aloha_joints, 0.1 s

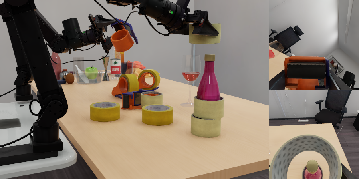R joints -8 72 65 -12 -4 -1, 425 -349 287, 92 -6 -39, -7 -100 -1, 85. L joints -36 75 30 64 -1 -55, 337 76 305, 80 -52 29, -51 -33 80, 60. Camera -103 -1048 288, 41 89 -18, 91 -42 0
[-0.620, 1.316, 0.520, 1.125, -0.021, -0.958, 0.69, -0.135, 1.263, 1.128, -0.214, -0.064, -0.013, 0.97]

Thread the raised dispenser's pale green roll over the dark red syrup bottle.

[-0.620, 1.316, 0.520, 1.125, -0.021, -0.958, 0.22, -0.153, 1.284, 1.139, -0.205, -0.076, -0.024, 0.49]
